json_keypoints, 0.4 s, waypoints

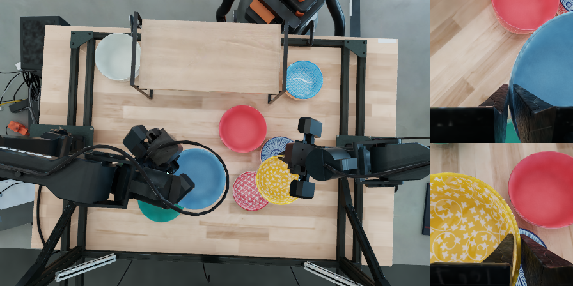R -12 -179 185, 1 54 -84, 99 -13 -7, 5. L -20 98 225, 20 -36 -91, -71 -70 13, 4. Camera 3 -6 799, 2 1 -100, 3 -100 -1
{"right": {"points": [-12.8, -244.5, 286.3, -24.0, -177.9, 186.4, 0.7, -181.1, 184.6]}, "left": {"points": [-44.1, 141.5, 334.0, -28.7, 89.6, 226.2, -12.1, 106.1, 223.3]}}

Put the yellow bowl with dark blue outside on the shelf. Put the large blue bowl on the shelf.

{"right": {"points": [114.0, -218.0, 348.9, 130.7, -153.8, 248.4, 148.0, -163.8, 246.9]}, "left": {"points": [94.1, 178.4, 382.0, 122.7, 133.8, 273.8, 132.8, 150.8, 271.3]}}
